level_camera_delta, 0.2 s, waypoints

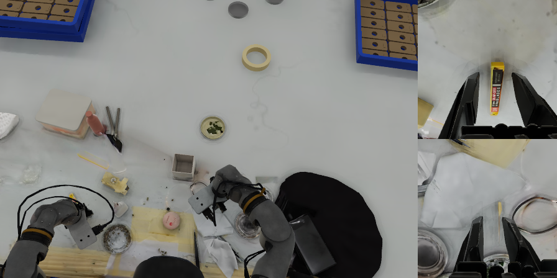R 32 1002 248, -18 97 -16, -56 3 82, 22. L -345 1017 208, -6 99 10, -85 0 -53, 36. Camera 1030, 2 91 42, 100 -2 0

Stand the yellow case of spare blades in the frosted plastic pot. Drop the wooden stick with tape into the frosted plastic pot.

R497496503501500501499 L501507498499500500499
